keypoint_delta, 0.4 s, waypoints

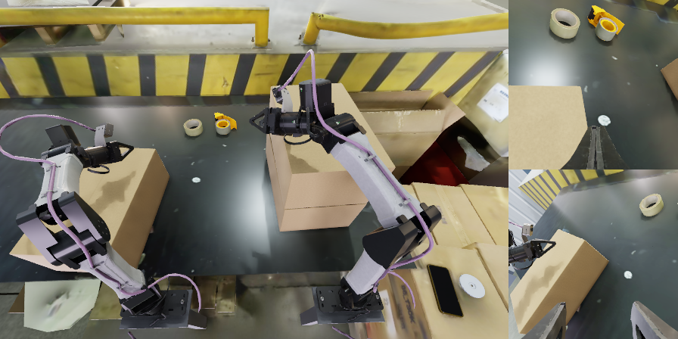R 11 397 496, -80 36 48, 60 59 55, 43. L -454 552 541, 42 49 76, 89 -40 -23, 0. Camera 839, 0 78 63, 100 0 0

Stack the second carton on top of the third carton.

R446515482499487509513504512 L457498486466517508465516501
